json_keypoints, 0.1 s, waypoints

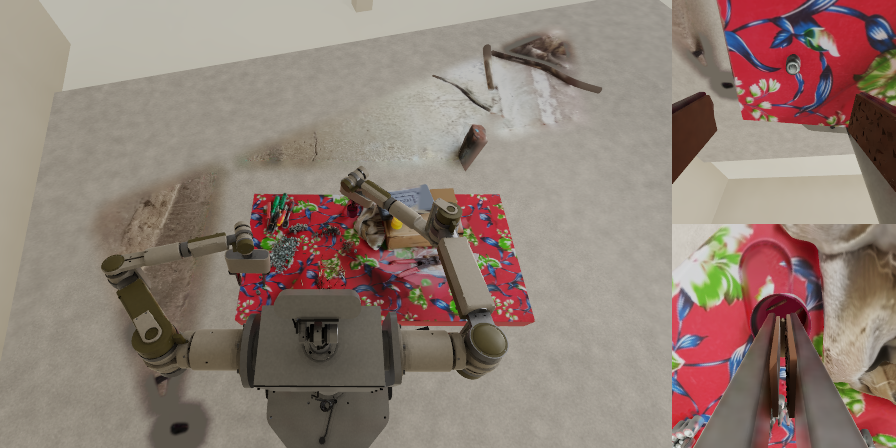R 675 -113 86, 16 5 -99, -51 -85 -12, 2. L 301 289 120, -27 7 -96, 2 -100 -8, 84. Camera -117 -29 1349, 48 0 -88, 1 -100 1
{"right": {"points": [656.2, -119.1, 204.5, 680.7, -103.8, 87.4, 669.3, -123.0, 84.7]}, "left": {"points": [333.2, 280.8, 235.6, 301.7, 237.3, 116.4, 299.3, 340.9, 124.5]}}

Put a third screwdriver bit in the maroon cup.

{"right": {"points": [660.8, -118.6, 198.8, 684.3, -104.6, 81.5, 674.1, -121.6, 79.1]}, "left": {"points": [333.5, 280.6, 235.6, 301.6, 237.2, 116.5, 299.4, 340.9, 124.7]}}
